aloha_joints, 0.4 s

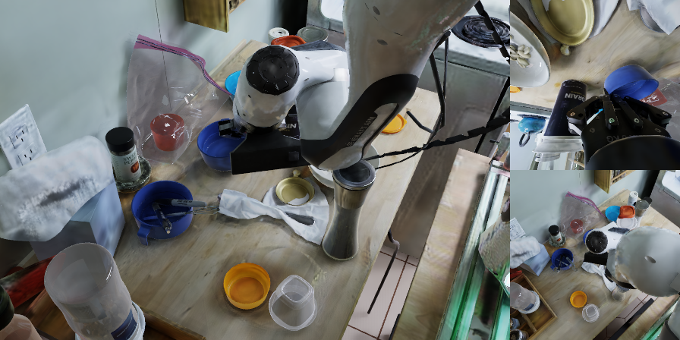R joints 75 34 -64 -145 -19 175 89, 527 9 60, 36 -44 -83, 77 64 0, 5. Camera 163 650 713, 34 -62 -71, -87 -49 1
[1.316, 0.600, -1.121, -2.527, -0.339, 3.051, 1.555, 0.06]

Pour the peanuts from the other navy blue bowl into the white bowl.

[1.422, 0.553, -1.235, -2.552, -0.363, 3.013, 1.527, 0.00]
